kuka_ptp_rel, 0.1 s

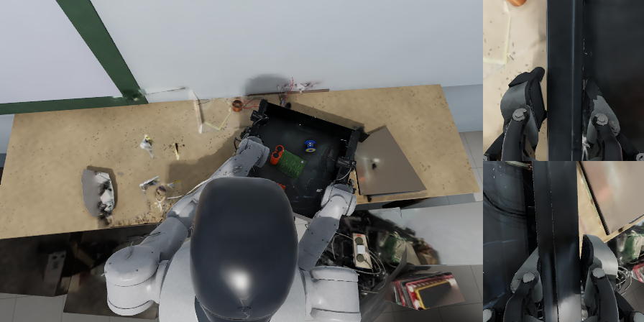R joints -83 -99 113 -119 -110 -12 74, 390 -421 136, 50 -38 -78, -31 -92 24, 35. L joints 42 -103 -50 -58 90 23 -63, 578 -28 135, 63 1 -77, -25 -94 -22, 38. Camera 66 -2 1252, 33 1 -94, 7 -100 1

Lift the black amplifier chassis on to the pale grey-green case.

R: PTP_REL {A1 0.06, A2 0.04, A3 -0.03, A4 -0.05, A5 0.03, A6 -0.02, A7 0.14}
R: GRIP(23.6)
L: GRIP(25.6)
